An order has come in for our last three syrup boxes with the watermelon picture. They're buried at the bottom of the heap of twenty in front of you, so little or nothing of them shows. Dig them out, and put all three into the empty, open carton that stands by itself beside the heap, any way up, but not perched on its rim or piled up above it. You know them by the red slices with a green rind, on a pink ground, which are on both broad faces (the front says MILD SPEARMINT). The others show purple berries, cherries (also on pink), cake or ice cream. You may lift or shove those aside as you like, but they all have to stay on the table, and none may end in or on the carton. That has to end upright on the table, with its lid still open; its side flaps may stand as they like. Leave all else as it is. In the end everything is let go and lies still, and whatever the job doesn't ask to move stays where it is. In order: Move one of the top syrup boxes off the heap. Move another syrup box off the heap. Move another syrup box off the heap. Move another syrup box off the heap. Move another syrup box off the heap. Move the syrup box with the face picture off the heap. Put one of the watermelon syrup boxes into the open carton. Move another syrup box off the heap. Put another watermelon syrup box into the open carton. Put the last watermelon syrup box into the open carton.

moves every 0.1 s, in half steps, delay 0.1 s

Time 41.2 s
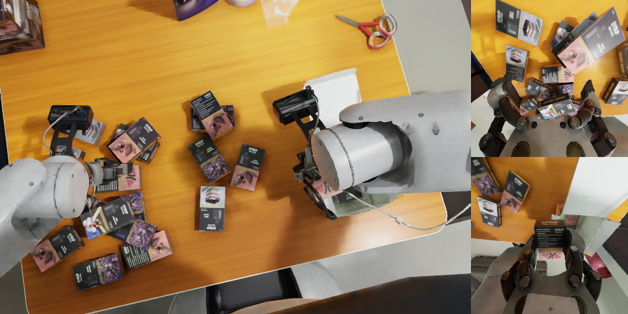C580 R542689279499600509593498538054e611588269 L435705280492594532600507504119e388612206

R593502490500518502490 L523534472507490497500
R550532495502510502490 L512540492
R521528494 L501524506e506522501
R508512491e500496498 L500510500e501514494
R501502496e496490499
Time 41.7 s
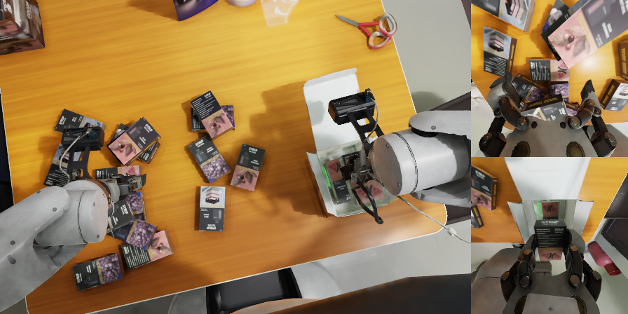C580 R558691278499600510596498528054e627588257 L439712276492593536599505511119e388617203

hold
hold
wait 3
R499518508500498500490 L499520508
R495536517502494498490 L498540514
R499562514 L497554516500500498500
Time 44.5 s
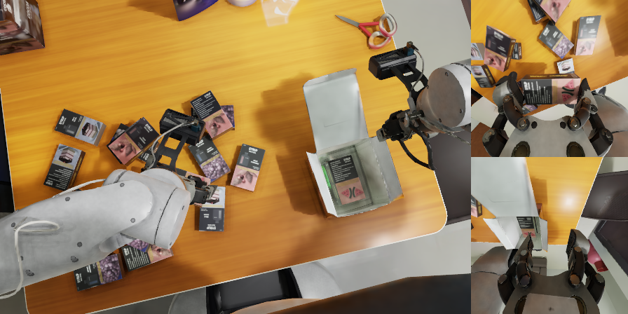C580 R576686294500600503595499531069e624573251 L478692273504595531595506469106e399618227

R593476584496506499500 L641490507498544498490
R577482567496506499500 L641490507500544498490
R564488550496506497500 L639490507500544498490
R534494526 L639490505500546498490
R512498510 L639492505502544498490
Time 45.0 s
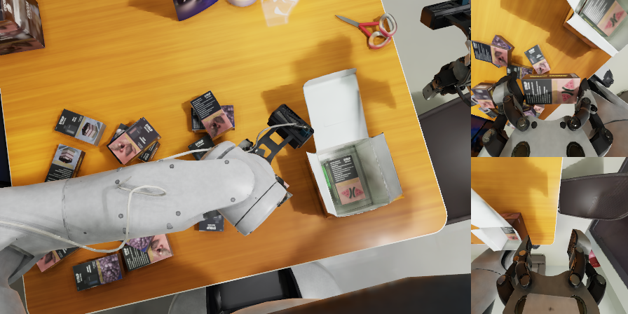C580 R597681312502600499596499528074e625575252 L518690274519595523571503430106e427620248

Re506508499 L639492505503544496490
L641490505503544494490
L637490508505540495490
L637490506505540493490
L590518506505526495490
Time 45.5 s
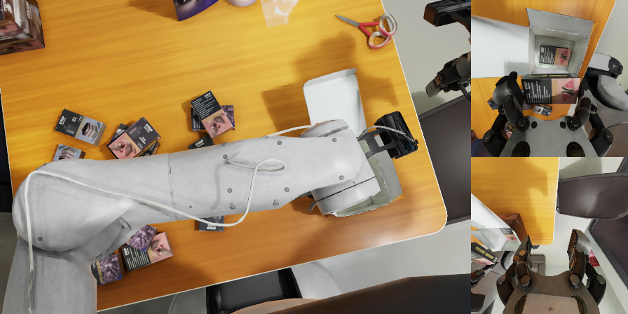C580 R598680312502600499596498528074e626576252 L553688275531594515537503407106e454620255

L544546506502510498490
L510540502
L502514498
hold
hold
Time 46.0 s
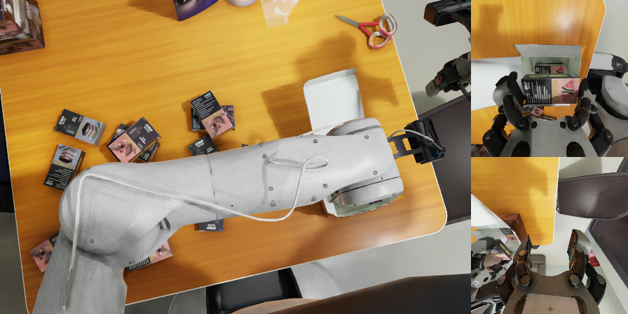C580 R598680312502600499596498527074e626576252 L562693275534593514529504404105e464622255

L500526498500502498490
L498552498498504498490
L494572497
L494576501
L498560498
L498542498
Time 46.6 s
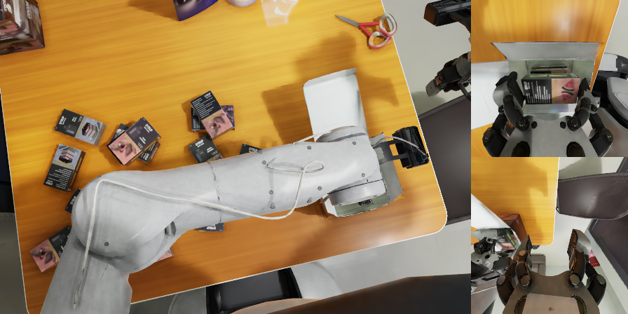C580 R598680312502600499596498527074e626576252 L562707275536593513527503404105e465627252

L500518498500500500514e502520490
L498504498500500500511e499516494
L500494498498500500508
L498494500
L500470502
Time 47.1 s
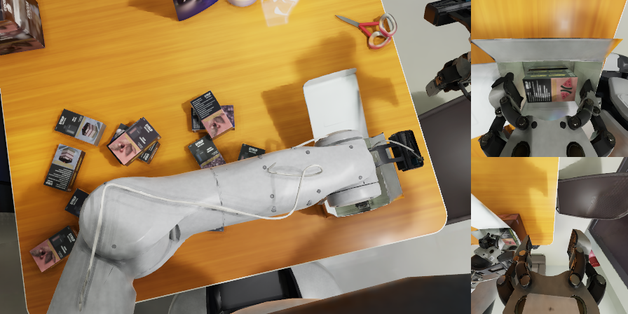C580 R598680312502600499596498527074e626576252 L562710275535593512527503404115e466630251

L500448502
L493420503
L483404503
L444416506502498498500e433476512
L405436507e399482506
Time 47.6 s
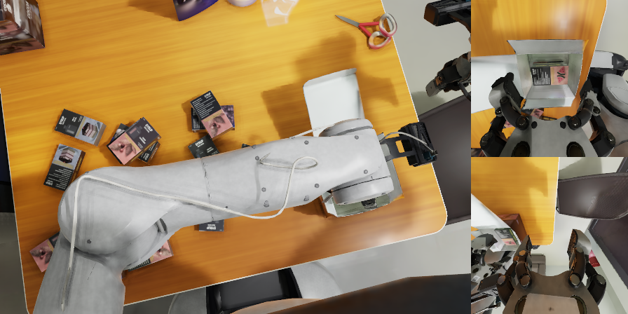C580 R598680312502600499596498527074e626576252 L559694275535593512527502404115e460624254

L385450508502496500500
L387448506
L410460504
L430468506502498500500
L463482501e466476496
